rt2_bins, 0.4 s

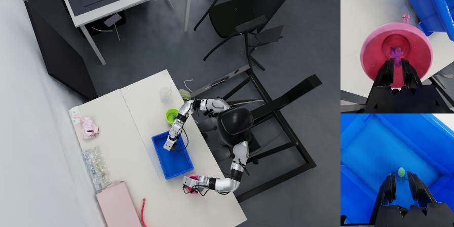R 351 -54 53, 37 38 -85, 69 -73 -3, 30. L 285 224 74, 4 -6 -100, -71 -71 1, 16. Camera 412 123 1427, -11 -28 -95, -94 35 0

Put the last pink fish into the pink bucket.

0 131 131 116 128 128 129 186 129 127 114 127 129 128 162
